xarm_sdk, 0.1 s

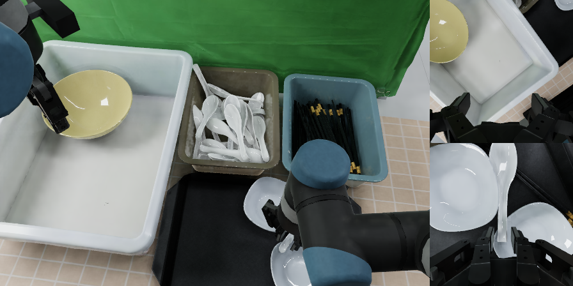R 299 -108 61, 0 0 -100, -49 -87 0, 25. L 334 303 351, 0 -2 -100, -64 -77 1, 85. Camera 4 -2 792, 57 8 -82, 14 -99 0
right.set_servo_cartesian([298.9, -107.5, 61.3, -179.9, -0.2, -29.4])
right.set_gripper_position(252)
left.set_servo_cartesian([333.5, 302.7, 351.2, 179.2, -0.4, -39.5])
left.set_gripper_position(849)

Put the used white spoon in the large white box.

right.set_servo_cartesian([298.7, -107.5, 56.9, -180.1, 0.0, -29.4])
right.set_gripper_position(230)
left.set_servo_cartesian([333.5, 302.7, 351.1, 179.2, -0.4, -39.5])
